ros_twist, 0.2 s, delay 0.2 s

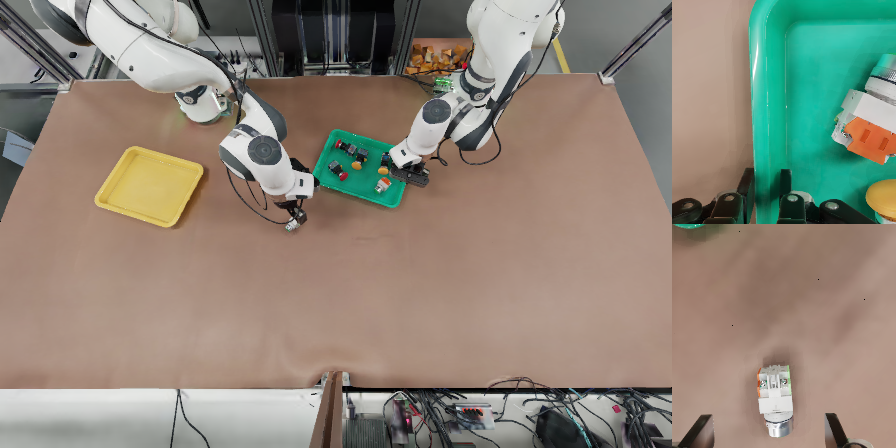R 488 -132 98, 1 0 -100, 72 70 1, 70. L 327 262 27, 0 -1 -100, -35 -94 1, 16. Camera 828 26 939, -34 -2 -94, 0 100 -2

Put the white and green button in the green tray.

right_twist: {linear: {x: 0.004, y: -0.003, z: -0.021}, angular: {x: -0.01, y: 0.01, z: 0.00}}
right_gripper: {position: 0.070}
left_twist: {linear: {x: 0.000, y: 0.000, z: 0.000}, angular: {x: 0.00, y: 0.00, z: 0.00}}
left_gripper: {position: 0.000}
